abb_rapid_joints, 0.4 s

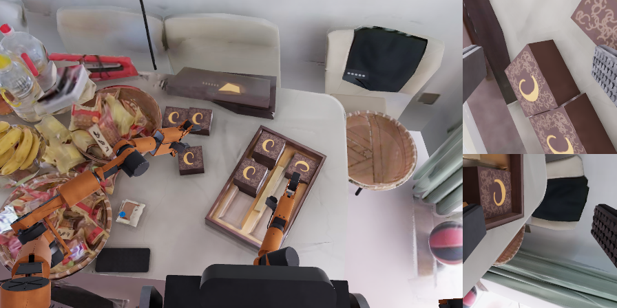R joints 95 -109 -121 -96 -63 65 -36, 456 -142 200, 85 -31 -42, 38 -18 90, 71. L joints -119 -69 148 -78 -37 32 91, 663 171 94, 51 -53 -67, -47 48 -74, 72. Camera -38 48 1364, 45 0 -89, 2 -100 2
T_ROB_R: MoveAbsJ [94.7,-109.2,-120.5,-95.7,-63.5,64.8,-36.5], vmax, fine, tool0;
T_ROB_R: g_MoveTo 71.3;
T_ROB_L: MoveAbsJ [-118.7,-68.8,147.8,-78.3,-37.1,32.0,91.4], vmax, fine, tool0;
T_ROB_L: g_MoveTo 71.8;

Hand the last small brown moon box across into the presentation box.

T_ROB_R: MoveAbsJ [99.3,-108.9,-123.9,-88.7,-58.8,59.3,-34.5], vmax, fine, tool0;
T_ROB_R: g_MoveTo 72.5;
T_ROB_L: g_MoveTo 72.6;
